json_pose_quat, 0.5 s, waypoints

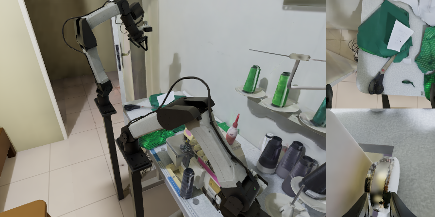R 252 -572 73, 72 33 -61, 21 -94 -26, 24. L 278 269 396, 45 -1 -89, 2 -100 2, 98. Camera -180 -806 659, 42 75 -51, 87 -49 0
{"right": {"position": [0.252, -0.572, 0.073], "rotation": [0.164, -0.895, -0.043, -0.413], "gripper": 0.024}, "left": {"position": [0.278, 0.269, 0.396], "rotation": [0.009, 0.973, 0.011, 0.230], "gripper": 0.098}}

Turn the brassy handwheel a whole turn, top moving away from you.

{"right": {"position": [0.260, -0.569, 0.069], "rotation": [0.179, -0.958, -0.010, -0.222], "gripper": 0.006}}
